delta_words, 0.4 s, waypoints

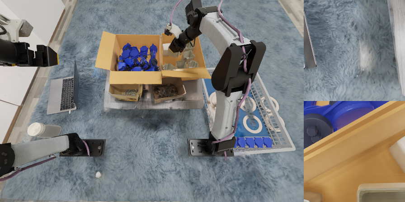R 101 489 513, -50 83 24, 46 2 89, 4. L -389 318 285, 2 88 47, 100 -2 -2, 94. Camera 618, -1 93 38, 100 1 0

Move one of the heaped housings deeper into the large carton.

R right 5 up 5 away 45 tipaway 1 cw 35 close 3
